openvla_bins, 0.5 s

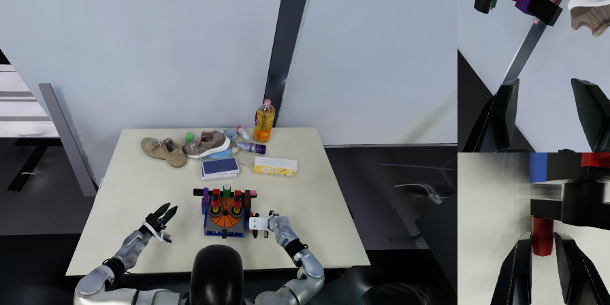R 148 310 1019, -26 29 92, 3 -95 31, 17. L -211 201 862, 61 -59 52, -70 -10 71, 44. Camera 987, 3 -66 -75

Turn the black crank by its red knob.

128 121 109 128 128 128 38 128 128 128 128 128 128 131
